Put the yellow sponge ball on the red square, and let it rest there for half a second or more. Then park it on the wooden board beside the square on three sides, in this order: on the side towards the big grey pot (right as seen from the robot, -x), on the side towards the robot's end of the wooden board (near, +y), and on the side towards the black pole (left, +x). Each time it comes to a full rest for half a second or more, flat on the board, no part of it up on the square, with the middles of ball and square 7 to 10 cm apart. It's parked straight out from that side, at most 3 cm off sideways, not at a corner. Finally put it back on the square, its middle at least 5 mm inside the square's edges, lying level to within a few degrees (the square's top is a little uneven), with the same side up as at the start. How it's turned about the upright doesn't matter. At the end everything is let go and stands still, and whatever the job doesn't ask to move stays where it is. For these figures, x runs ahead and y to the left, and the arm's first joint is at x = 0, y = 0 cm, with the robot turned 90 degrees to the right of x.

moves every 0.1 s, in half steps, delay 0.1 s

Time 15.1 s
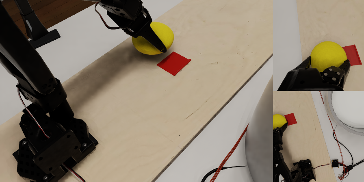C549 R499571345535583543449478583065

R548526454500530500490
R529528469499518502490
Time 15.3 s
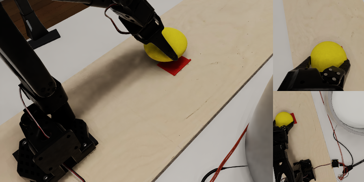C549 R504573341540582541457478587065

R511522486499508502490
R498512506500498500531
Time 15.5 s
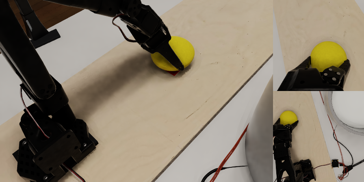C549 R505575340541582540459478588065

R490504520500492500531
R493500515500492500524
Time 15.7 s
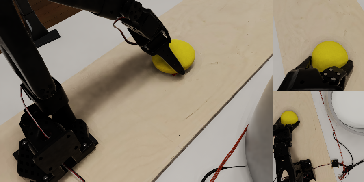C549 R505577340539583539458478588089

R500496507500498500507
R503496502
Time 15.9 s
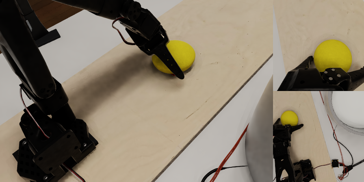C549 R504577341539583540457478587095

hold
hold
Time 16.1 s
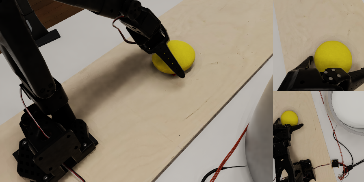C549 R504576341539583540457478587095

hold
R500478500501500498508
R497458498501500498508
